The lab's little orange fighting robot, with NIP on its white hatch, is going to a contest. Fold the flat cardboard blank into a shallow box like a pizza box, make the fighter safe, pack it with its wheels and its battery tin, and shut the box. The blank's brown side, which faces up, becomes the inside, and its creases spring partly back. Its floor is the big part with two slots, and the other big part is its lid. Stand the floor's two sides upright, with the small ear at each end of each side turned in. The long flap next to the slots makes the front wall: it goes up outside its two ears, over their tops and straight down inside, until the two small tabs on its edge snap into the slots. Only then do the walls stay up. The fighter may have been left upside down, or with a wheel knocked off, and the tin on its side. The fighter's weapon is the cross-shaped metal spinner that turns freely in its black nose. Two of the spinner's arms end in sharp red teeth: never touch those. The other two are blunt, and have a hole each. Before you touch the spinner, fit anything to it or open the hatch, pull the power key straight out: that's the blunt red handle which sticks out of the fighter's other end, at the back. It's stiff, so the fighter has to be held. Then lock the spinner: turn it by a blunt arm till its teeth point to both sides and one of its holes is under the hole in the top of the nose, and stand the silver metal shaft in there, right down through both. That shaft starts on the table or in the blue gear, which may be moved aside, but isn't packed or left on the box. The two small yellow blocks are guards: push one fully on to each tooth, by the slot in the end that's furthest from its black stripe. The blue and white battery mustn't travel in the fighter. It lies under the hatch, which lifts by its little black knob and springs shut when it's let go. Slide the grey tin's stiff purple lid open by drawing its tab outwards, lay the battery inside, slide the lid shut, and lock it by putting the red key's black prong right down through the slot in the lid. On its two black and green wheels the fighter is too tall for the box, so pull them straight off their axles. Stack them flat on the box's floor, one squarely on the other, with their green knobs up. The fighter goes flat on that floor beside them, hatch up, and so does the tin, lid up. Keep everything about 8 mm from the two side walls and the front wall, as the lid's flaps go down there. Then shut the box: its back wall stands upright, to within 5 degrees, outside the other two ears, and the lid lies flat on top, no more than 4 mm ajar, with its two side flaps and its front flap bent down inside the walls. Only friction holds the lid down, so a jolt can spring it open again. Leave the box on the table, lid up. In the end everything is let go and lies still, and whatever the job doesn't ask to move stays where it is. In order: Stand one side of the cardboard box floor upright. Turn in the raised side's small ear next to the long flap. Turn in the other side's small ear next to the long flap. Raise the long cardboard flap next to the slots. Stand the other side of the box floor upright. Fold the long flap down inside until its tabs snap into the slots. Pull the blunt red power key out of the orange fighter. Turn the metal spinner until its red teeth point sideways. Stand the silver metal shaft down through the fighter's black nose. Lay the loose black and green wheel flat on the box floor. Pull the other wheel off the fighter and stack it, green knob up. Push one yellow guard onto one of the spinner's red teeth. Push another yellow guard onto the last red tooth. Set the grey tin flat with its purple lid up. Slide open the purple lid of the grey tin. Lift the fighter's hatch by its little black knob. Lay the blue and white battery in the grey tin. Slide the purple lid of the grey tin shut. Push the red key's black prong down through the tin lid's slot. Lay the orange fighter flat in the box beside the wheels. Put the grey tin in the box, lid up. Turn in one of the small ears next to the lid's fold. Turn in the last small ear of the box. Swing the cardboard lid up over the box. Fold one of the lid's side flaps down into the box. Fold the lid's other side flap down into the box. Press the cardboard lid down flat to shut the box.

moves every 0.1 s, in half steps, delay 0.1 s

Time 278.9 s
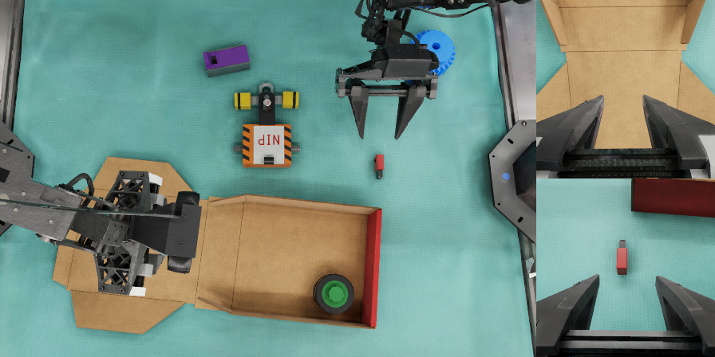C577 R549689308500557418400502501051 L467675263531595498492501400036

R511498496
R511498496
R508498496
R506498499
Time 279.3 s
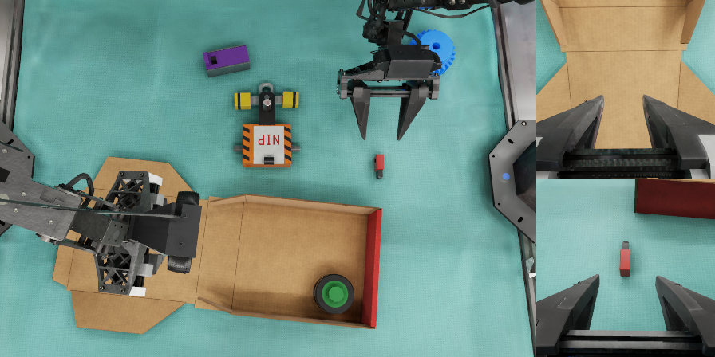C577 R550689307501557418400502500051 L467675263531595498492501400036

hold
hold
hold
hold
R500514490500500500479
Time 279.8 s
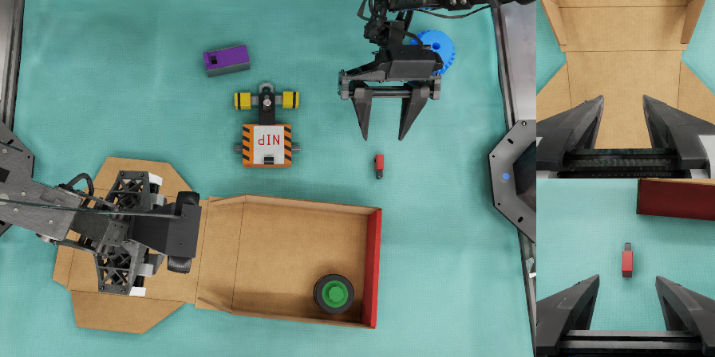C577 R550688307502557418400502499051 L467675263531595498492501400036

R501526481500500500479
R501532478500500500488
R501532478
R501532481
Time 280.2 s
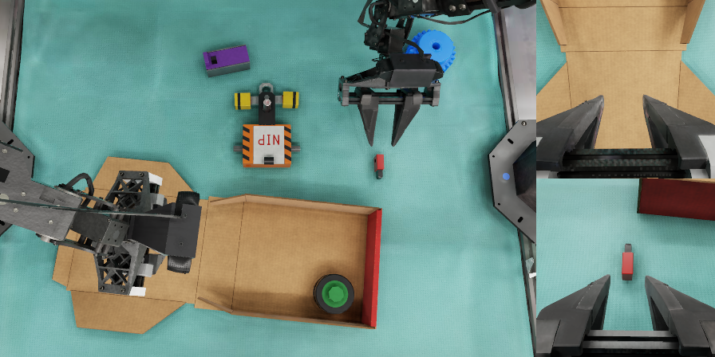C577 R551691305501558418400500499031 L467675263531595498492501400036

R502522487
R502520487
R501520486
R502520484
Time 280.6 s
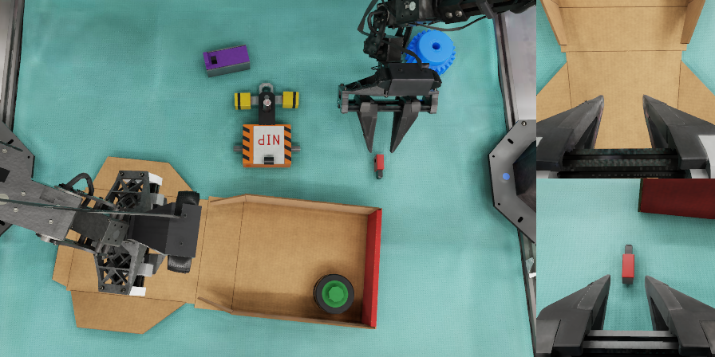C577 R551694303501558419400500499031 L467675263531595498492501400036

R503520482
R502520484
R501516488
R502512491
